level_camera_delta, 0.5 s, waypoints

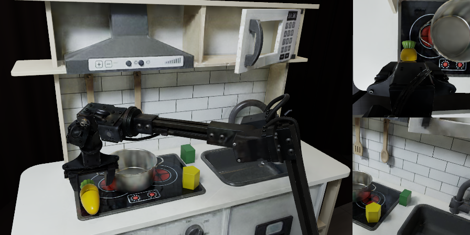R -154 328 491, -12 95 29, 92 0 39, 53. Camera 398, 1 36 93, 100 -3 0

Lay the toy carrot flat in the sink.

R488538508501499500500
